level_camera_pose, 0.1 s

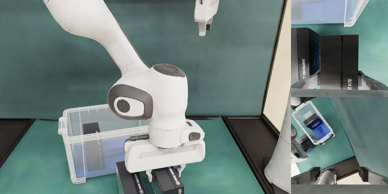R 188 153 834, 1 100 0, 37 -1 93, 78. L 49 467 528, -1 100 -3, 97 1 25, 54. Camera 563, 0 42 91, 100 0 0
R547538459501600500537499593078 L512617382499600497597501525054

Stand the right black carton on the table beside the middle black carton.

L515618382499600500597501526052
